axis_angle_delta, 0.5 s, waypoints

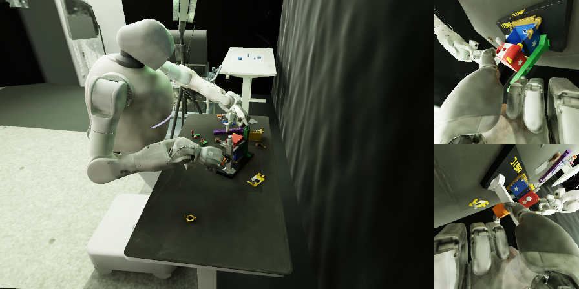R 427 -129 115, 36 54 -76, -85 53 -2, 17, tips -48 -82 193, -47 -107 193, -28 -80 96, -7 -84 89, 10 -90 78. L 488 105 136, -17 -69 -71, 97 -24 0, 92, tips -56 43 197, -57 151 197, -25 77 97, -6 79 93, 13 85 83. Camera 473 -1095 816, -6 84 -53, 100 7 0

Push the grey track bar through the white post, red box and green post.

right position: 0.2 0.5 0.1; rotation: -0.68 0.23 -0.70 0.6; gripper: 0.0; thumb: 0.0 0.0 0.0; index: 0.0 0.0 0.0
left position: 0.0 0.0 0.0; rotation: -0.21 0.29 -0.93 0.3; gripper: 9.5; thumb: 0.0 0.1 0.0; index: 0.0 -0.1 0.0; little: 0.0 0.0 0.0
